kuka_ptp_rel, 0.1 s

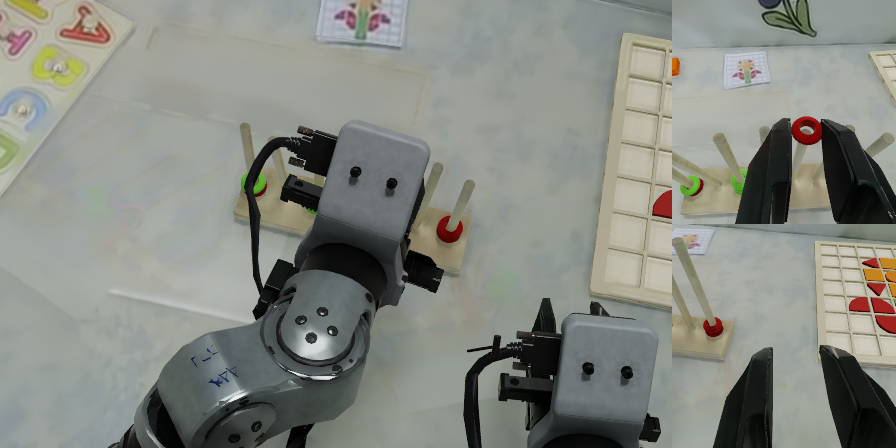R joints -15 -29 13 -33 43 43 -27, 318 -129 88, 90 12 -42, 13 -99 0, 25. L joints -44 -2 -19 -12 -27 58 42, 383 3 123, 91 -10 -41, -11 -99 -2, 17. Camera 117 -24 711, 34 9 -94, 24 -97 0

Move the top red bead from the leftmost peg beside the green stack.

R: GRIP(24.4)
L: PTP_REL {A1 0.01, A2 0.02, A3 -0.04, A4 0.18, A5 0.09, A6 -0.20, A7 -0.17}
L: GRIP(10.7)
